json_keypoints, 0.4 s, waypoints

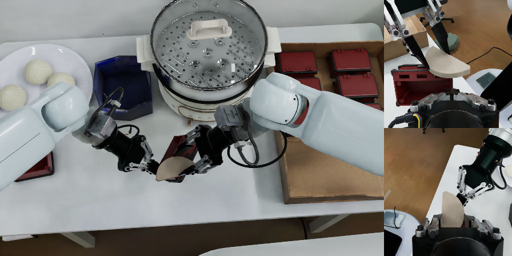R 387 23 191, -12 64 -76, 98 21 3, 45. L 384 62 130, -34 -63 -70, -87 50 -3, 3. Camera 91 18 1094, 39 -3 -92, -8 -100 0
{"right": {"points": [400.9, -53.3, 281.7, 355.2, 16.5, 189.6, 418.8, 30.4, 191.6]}, "left": {"points": [424.1, 138.0, 213.5, 373.8, 67.4, 129.7, 393.4, 56.2, 130.5]}}

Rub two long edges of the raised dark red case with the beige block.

{"right": {"points": [369.1, -38.4, 279.7, 343.5, 36.4, 188.8, 363.0, 40.8, 189.2]}, "left": {"points": [425.0, 138.1, 214.0, 376.0, 66.5, 130.5, 393.4, 56.6, 131.2]}}
